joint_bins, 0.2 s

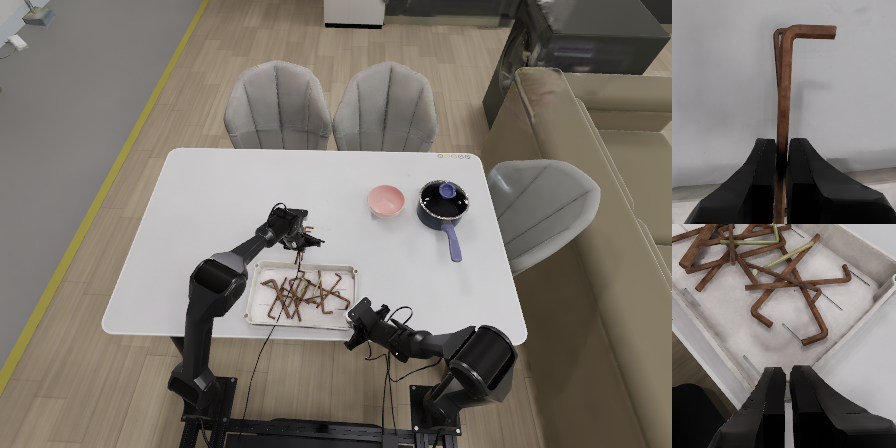R joints 46 86 -15 1 -21 -2, 203 -80 54, 48 50 -72, 72 -69 0, 2. L joints -24 123 -93 1 52 -18, 428 95 60, 21 -8 -97, -14 -99 5, 6. Camera -140 -42 1045, 56 2 -83, 4 -100 0

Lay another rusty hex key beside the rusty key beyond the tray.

128 128 128 128 128 128 8 126 152 86 128 151 116 0
